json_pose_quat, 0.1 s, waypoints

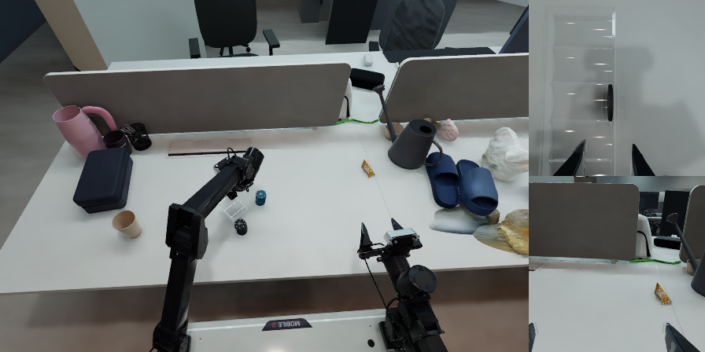R 251 -285 186, 100 9 4, 9 -100 2, 88. L 484 143 86, 40 28 -87, 63 -78 4, 32. Camera -99 54 883, 62 -2 -78, -6 -100 -2
{"right": {"position": [0.251, -0.285, 0.186], "rotation": [0.025, -0.691, -0.035, -0.721], "gripper": 0.088}, "left": {"position": [0.484, 0.143, 0.086], "rotation": [0.067, -0.910, -0.327, -0.246], "gripper": 0.032}}

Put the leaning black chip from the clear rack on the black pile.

{"left": {"position": [0.494, 0.155, 0.062], "rotation": [0.064, -0.911, -0.324, -0.248], "gripper": 0.031}}
